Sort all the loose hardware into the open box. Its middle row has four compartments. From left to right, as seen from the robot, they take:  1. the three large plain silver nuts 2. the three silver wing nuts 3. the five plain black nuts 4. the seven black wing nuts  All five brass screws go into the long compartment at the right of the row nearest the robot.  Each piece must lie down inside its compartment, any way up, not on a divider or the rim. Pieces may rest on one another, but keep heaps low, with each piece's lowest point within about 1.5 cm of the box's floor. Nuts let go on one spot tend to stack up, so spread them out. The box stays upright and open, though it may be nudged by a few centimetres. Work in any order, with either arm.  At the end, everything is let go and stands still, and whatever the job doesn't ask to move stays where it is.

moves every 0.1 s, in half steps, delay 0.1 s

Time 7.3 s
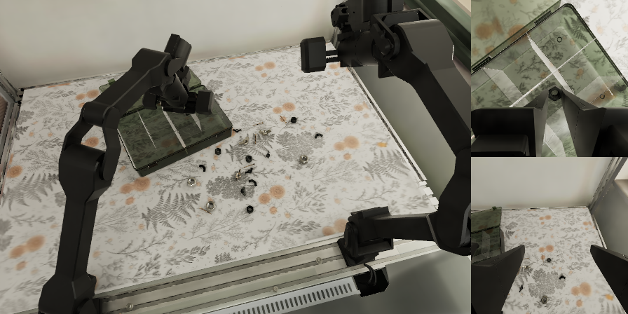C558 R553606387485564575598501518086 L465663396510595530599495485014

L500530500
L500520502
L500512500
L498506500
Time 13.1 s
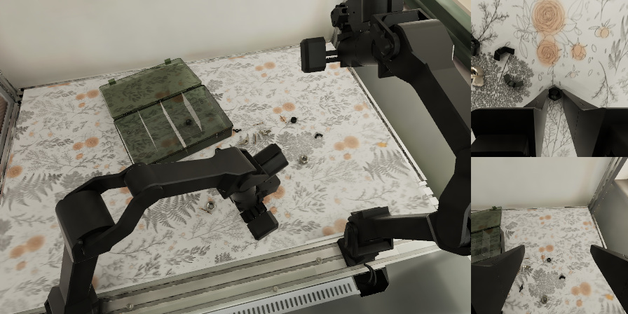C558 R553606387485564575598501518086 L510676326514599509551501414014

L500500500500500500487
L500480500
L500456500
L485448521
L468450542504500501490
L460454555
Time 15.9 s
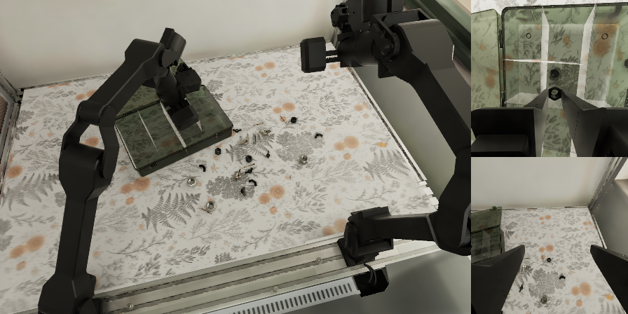C558 R553606387485564575598501518086 L462659393507597524553517417014

hold
hold
hold
L500510500
L500520502
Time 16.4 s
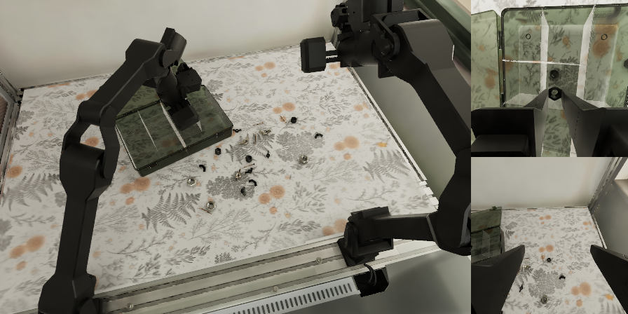C558 R553606387485564575598501518086 L462659393507597524553517417014

L502528500
L502528500
L502526502
L500526500
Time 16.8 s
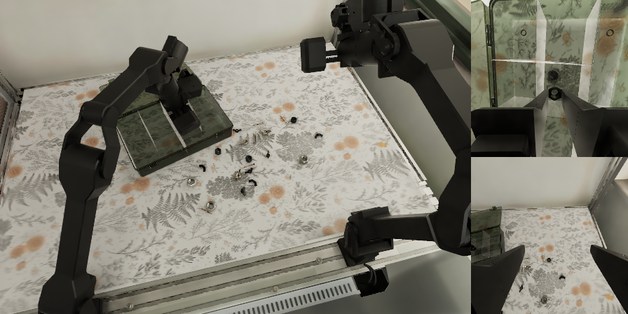C558 R553606387485564575598501518086 L462665393507597524553516417014

L500528500
L500530500
L500518500
L502510500
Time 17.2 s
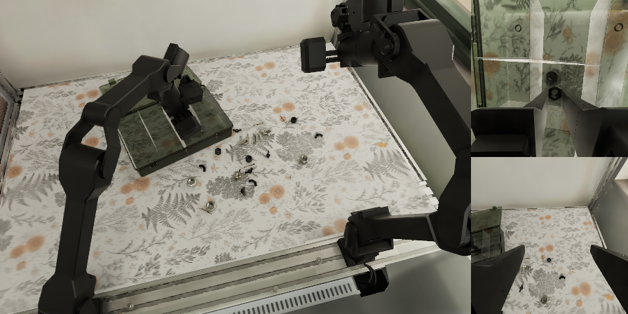C558 R553606387485564575598501518086 L462670393508597524553517417014

L502502500502500500514
L500500500502500500510
L500500498500500500509
L500498500500500500495
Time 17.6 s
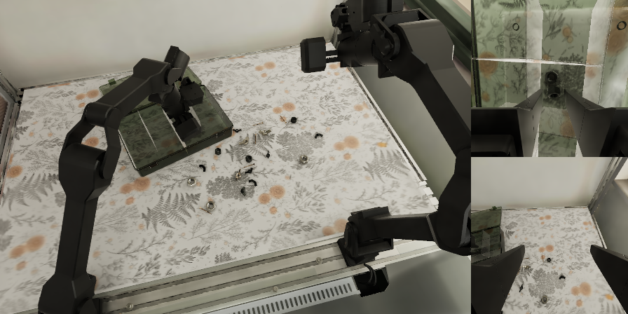C558 R553606387485564575598501518086 L462671393508597524553517417023

hold
hold
hold
hold
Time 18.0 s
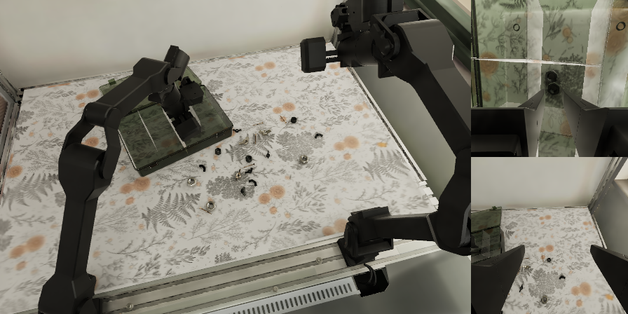C558 R553606387485564575598501518086 L462670393508597524553517417022

L500482498
L500464498
L506448493
L508436490
L514434454493494503500
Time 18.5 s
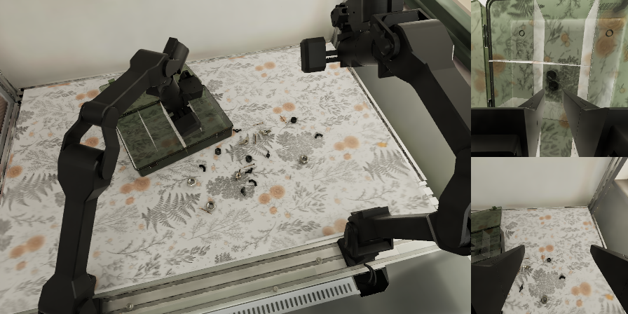C558 R553606387485564575598501518086 L463663393508597524553517417022

L513440423485490505500
L518444406482488506512
L516444407482488506512
L510464445489492504505
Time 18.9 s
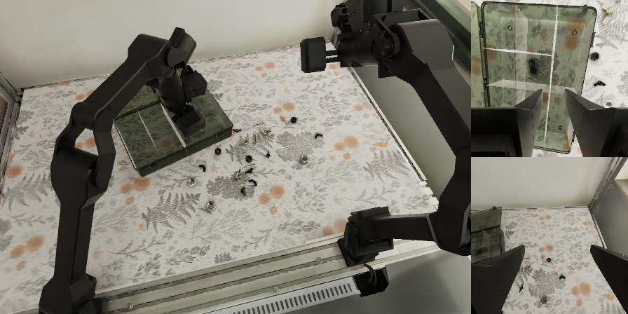C558 R553606387485564575598501518086 L466650378503599516558511419032

L502488482
hold
hold
hold
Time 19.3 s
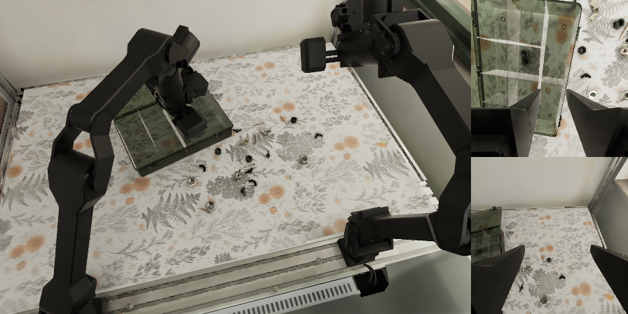C558 R553606387485564575598501518086 L467647374501599513560509420033

hold
L503506495
L510520482496498501500
L518536463489494502500
L522552443485492503500
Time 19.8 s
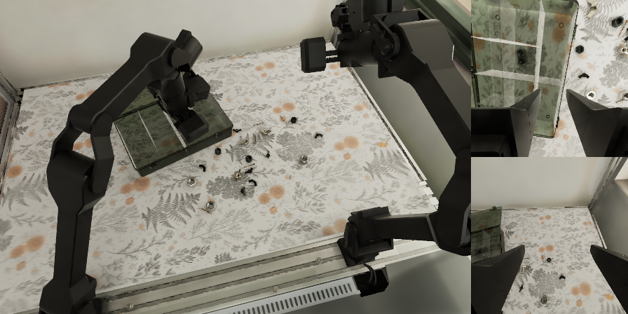C558 R553606387485564575598501518086 L468650371500599511560508420033

L522562429485490505500
L517566420485488505500
L514564417485488505500
L507558422487490505500
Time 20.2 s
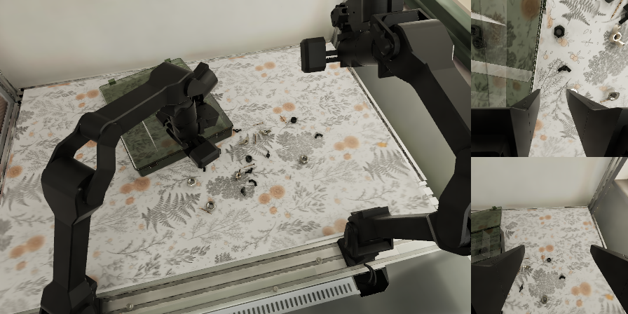C558 R553606387485564575598501518086 L472661357496600500565503424033

L501544437490492506500
L499528459493496505500
L499510484
hold
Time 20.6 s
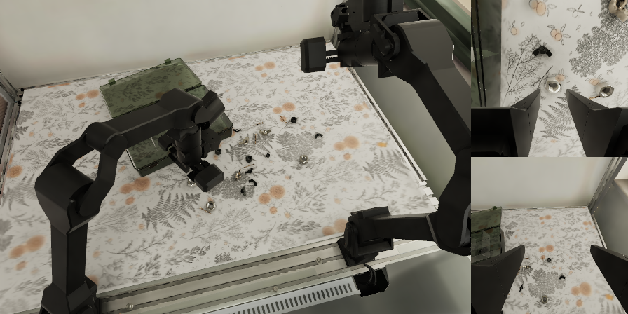C558 R553606387485564575598501518086 L472669346492600494569501427033

hold
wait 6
L498512498506510493500
L498522498511520488500
L498530498508516490500
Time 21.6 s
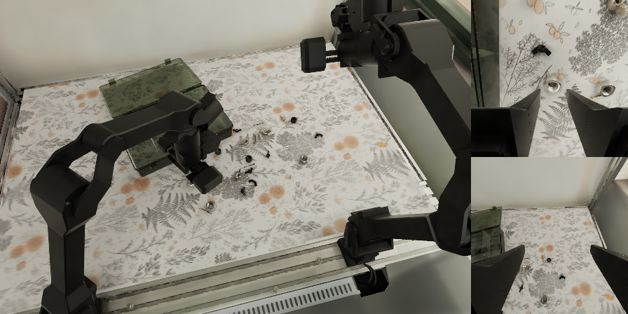C558 R553606387485564575598501518086 L472670346495600496566501425033

L500530502505508495500
L500522500
L500512500
L500508498
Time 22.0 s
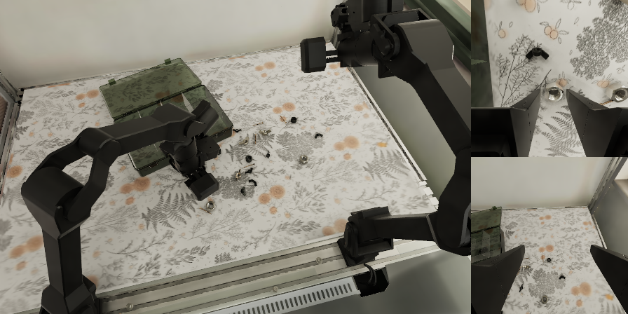C558 R553606387485564575598501518086 L472675346499600500561501421033

L500508498
L500506498
L500504500500500500466
L500502500500500500466
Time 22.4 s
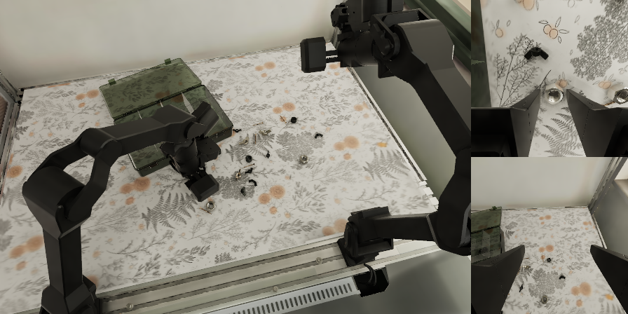C558 R553606387485564575598501518086 L472676346499600500561501421027

L500500500500500500479
L500500500500500500481
L500502500500500500481
L500502498500500500481
L498480498
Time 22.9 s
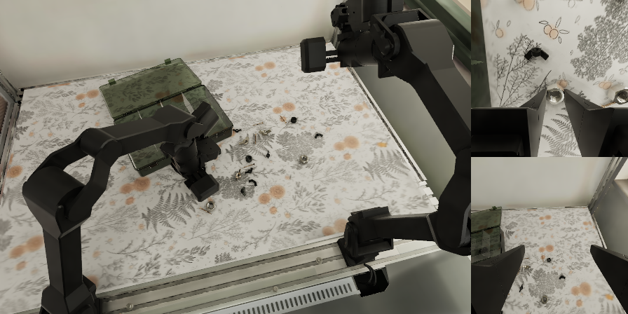C558 R553606387485564575598501518086 L472676346499600500561501421019

L498456498
L471438522500488500490
L443434545502478498490
L428436558502470498490
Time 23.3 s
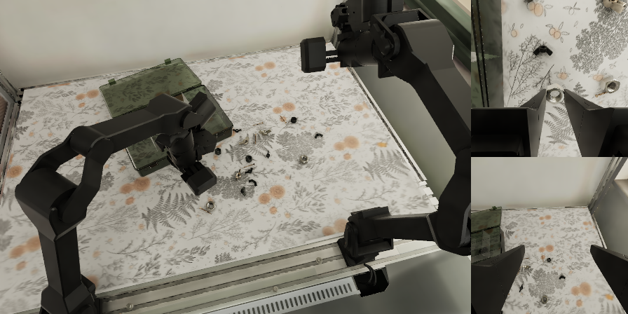C558 R553606387485564575598501518086 L469668348499600499565500424019

L429434556502472498490
L458460532500484498490
L486488509
hold
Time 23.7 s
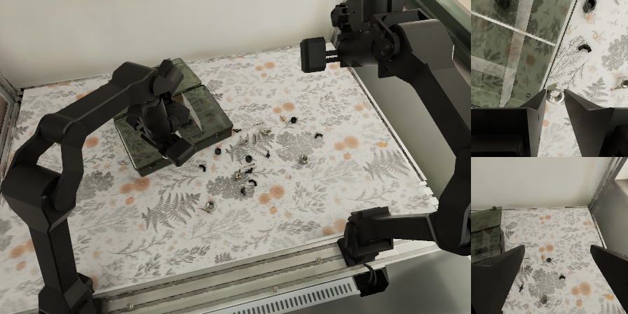C558 R553606387485564575598501518086 L457658357500600500576501434019

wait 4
L497498503502494500490
L489498512502482500490
L478500526502466498490
L467498538503452497490
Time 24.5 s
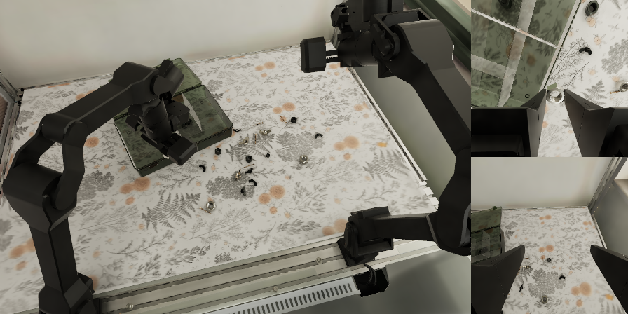C558 R553606387485564575598501518086 L457658358500600501580501440019

L456500544503440497490
L447502548503432497490
L442502549503426495490
L438502548503426495490
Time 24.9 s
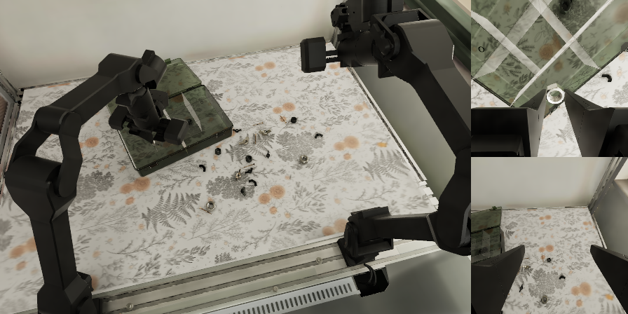C558 R553606387485564575598501518086 L447658367500600503598500479019

L439502544503428495490
L441502538503434497490
L448502532501444496490
L460500524501458496490
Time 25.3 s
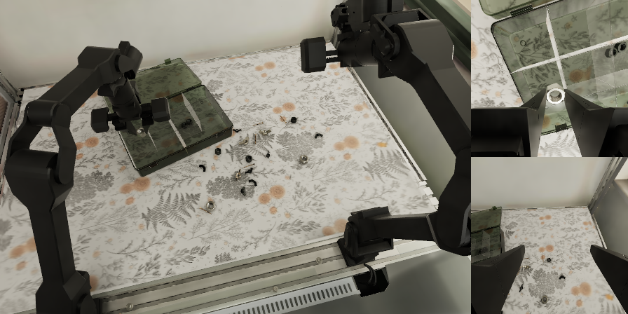C558 R553606387485564575598501518086 L435659375500600506596498527019

L475502513500474498490
L491500504502490500490
hold
hold
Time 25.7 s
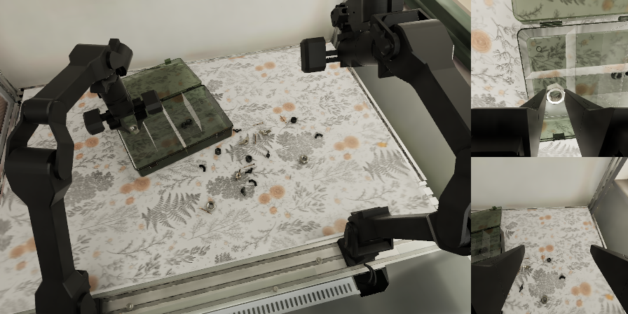C558 R553606387485564575598501518086 L431660377500600506591498541019

hold
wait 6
L500512500
L500524500
L500528500
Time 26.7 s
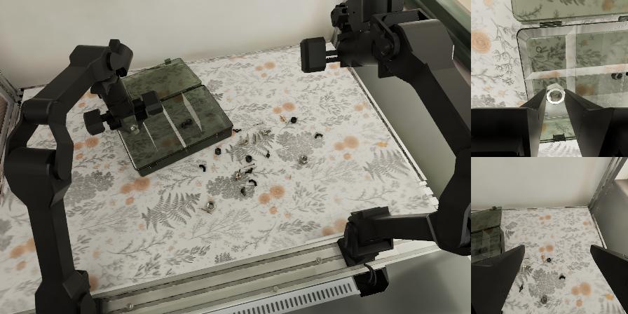C558 R553606387485564575598501518086 L431661377500600507591498541019

L502528502
L502528502500500498490
L502528500
L500528500
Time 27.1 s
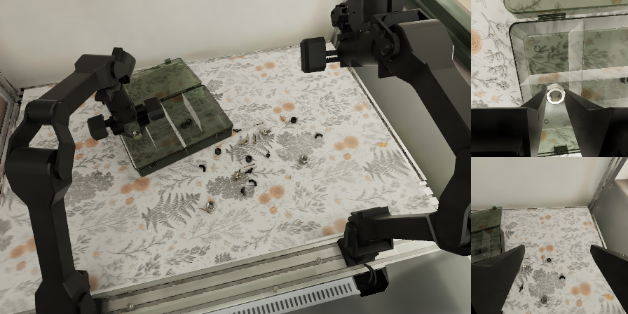C558 R553606387485564575598501518086 L431666377500600507591497541019

L500526500
L502518500
L500512498
L500504500500500500514
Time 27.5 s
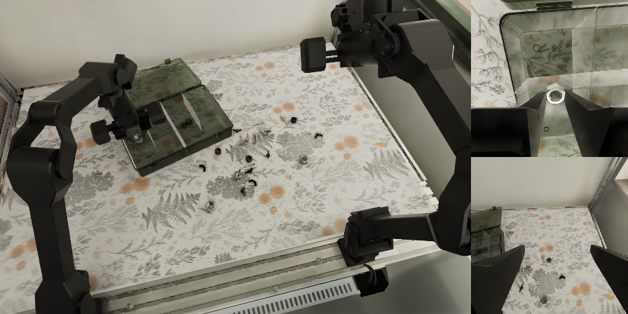C558 R553606387485564575598501518086 L431670377500600507591497541019

L502502500498500500511
L502500500498500500510
hold
hold
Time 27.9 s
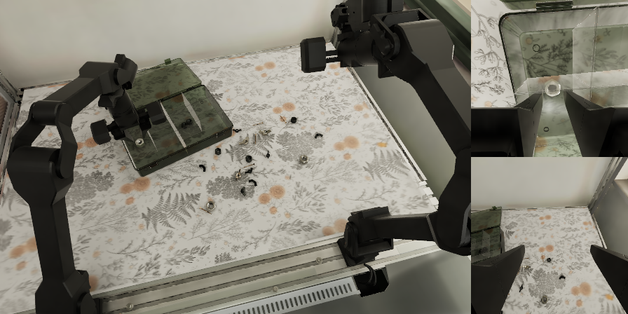C558 R553606387485564575598501518086 L431670377500600506591497541028

hold
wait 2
L500482498
L499466494
L503446488
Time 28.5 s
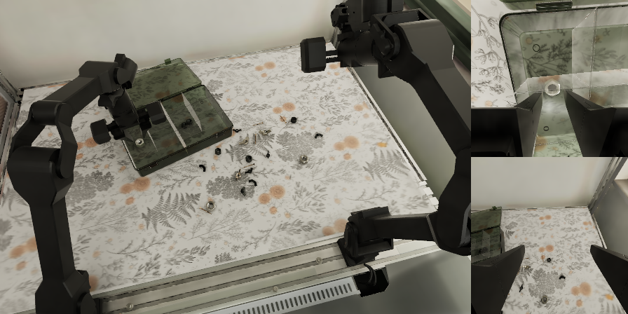C558 R553606387485564575598501518086 L431669377500600506591497541028

L506438481
L533436462500512500500
L555438446500524500500
L541466464500518502500
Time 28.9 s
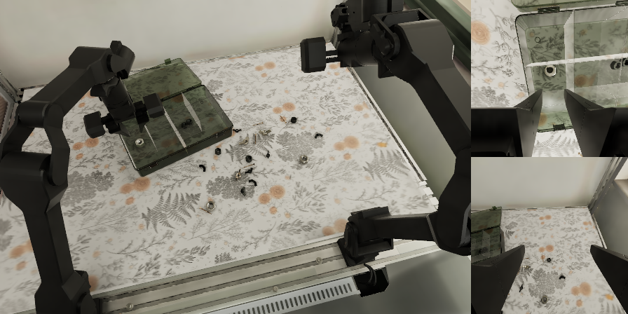C558 R553606387485564575598501518086 L435657372500600506593497537028

L513488486
hold
hold
hold
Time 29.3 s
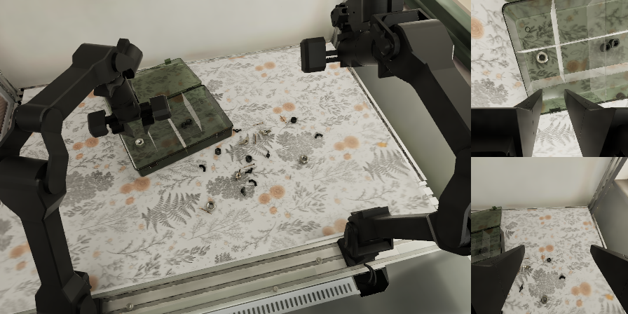C558 R553606387485564575598501518086 L439653369500600506595498532028

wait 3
L513504495500506500500
L551514480498526500500
L598526456498550502500
L632536428497572503500
L646542403497586505500
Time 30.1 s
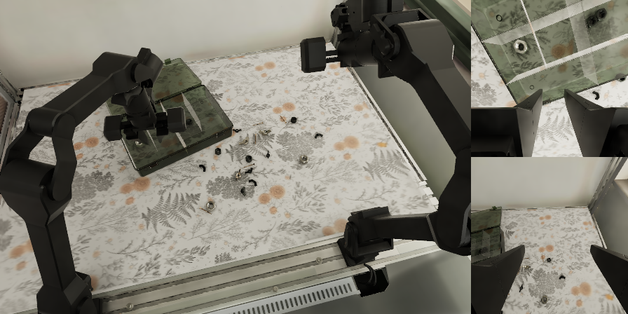C558 R553606387485564575598501518086 L452657362501600504600499509028

L642544383497592505500
L624544371497590503500
L596540376497580503500
L565530399497564503500
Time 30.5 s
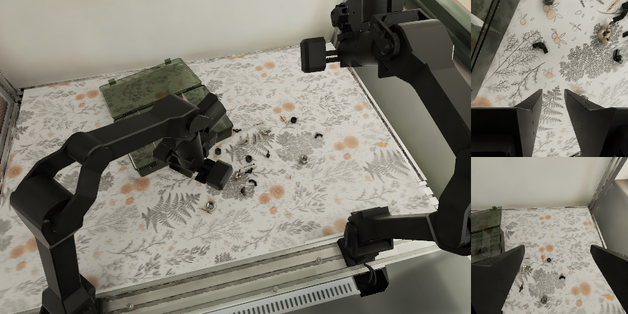C558 R553606387485564575598501518086 L478666339500600501586500449028

L536518436500540502500
L513506476500516500500
L502498498
hold
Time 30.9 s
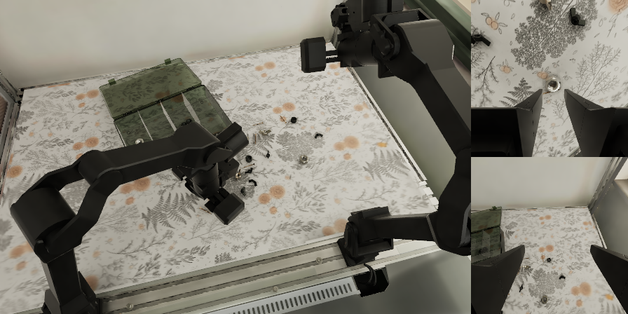C558 R553606387485564575598501518086 L485669328499600500571500430028

hold
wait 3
L502512498500510500500
L505522497500520500500
L502528498500516500500
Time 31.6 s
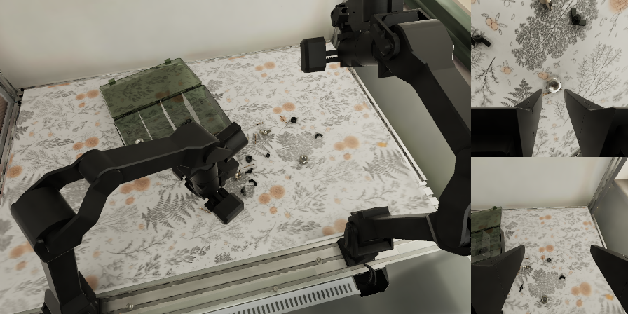C558 R553606387485564575598501518086 L485670328500600500569500427028

L502528500500508500500
L500522500
L500514500
L500510500
